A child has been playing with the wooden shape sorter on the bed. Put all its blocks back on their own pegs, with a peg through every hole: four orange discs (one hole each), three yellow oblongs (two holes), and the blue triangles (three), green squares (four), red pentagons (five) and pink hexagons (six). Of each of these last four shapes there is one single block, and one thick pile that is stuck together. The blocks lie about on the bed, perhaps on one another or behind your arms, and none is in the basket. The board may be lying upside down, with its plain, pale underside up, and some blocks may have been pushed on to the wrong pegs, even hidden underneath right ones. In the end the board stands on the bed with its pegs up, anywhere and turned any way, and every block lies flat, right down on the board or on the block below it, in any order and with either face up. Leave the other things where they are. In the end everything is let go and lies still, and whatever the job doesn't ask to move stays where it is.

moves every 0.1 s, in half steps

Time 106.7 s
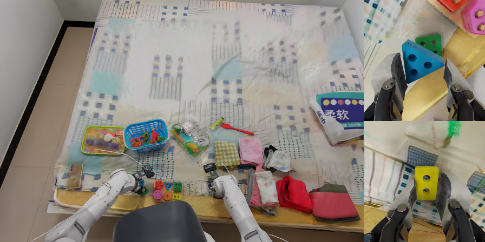C562 R546857337491596526595500531026e572766251 L446840330524596512549499413050e394747261

L617468511502558499500e552502550
L604480512503552500500e560502549
L603492507502552499500
L606496508500556500500
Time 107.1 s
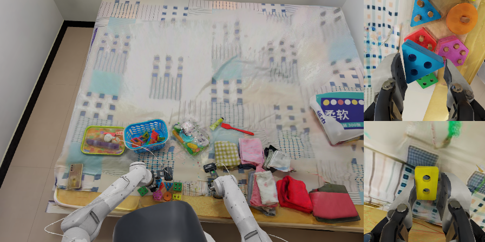C562 R546857337491596526595500531026e572766251 L468837331528596503511499401050e405746271

L585500507501546502500
L565502508501534502500
L531514505500518503500e535478536
L515522503500506500500e523482528
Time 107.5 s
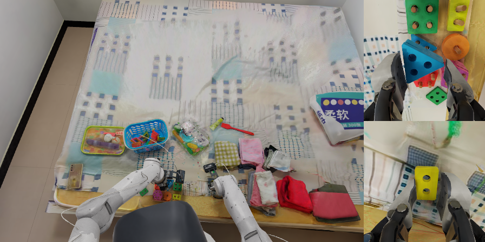C562 R546857337491596526595500531026e572766251 L479839331528596497491499400050e416744279

L495518504
L497506503
L504496505
L504496502
